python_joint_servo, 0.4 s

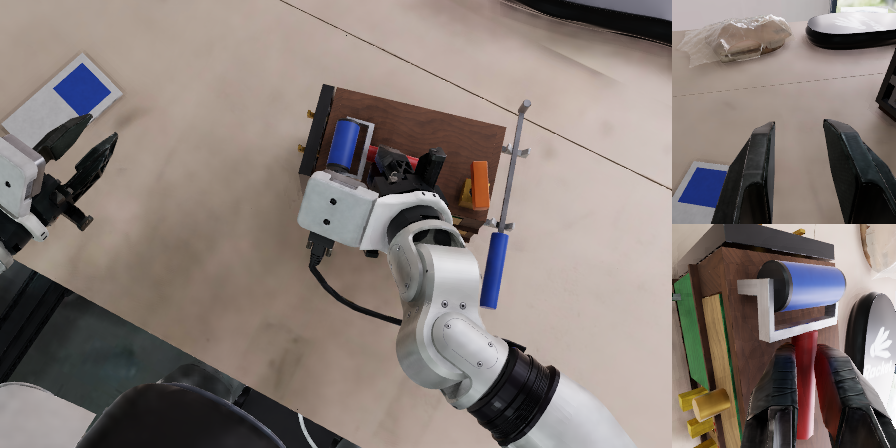R joints -79 -41 61 -23 9 55 31, 336 33 139, 52 53 -67, 73 11 67, 13. L joints 34 36 37 -39 -49 17 -14, 225 277 140, 97 -10 -21, -10 -99 0, 26. Camera 146 -27 832, 17 10 -98, 50 -87 0
right.servo_j([-1.386, -0.716, 1.059, -0.401, 0.153, 0.968, 0.549])
right.gripper.move(0.013)
left.servo_j([0.588, 0.627, 0.642, -0.677, -0.857, 0.293, -0.249])
left.gripper.move(0.026)

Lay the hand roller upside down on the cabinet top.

right.servo_j([-1.407, -0.715, 1.042, -0.391, 0.140, 0.985, 0.548])
right.gripper.move(0.000)
left.gripper.move(0.027)
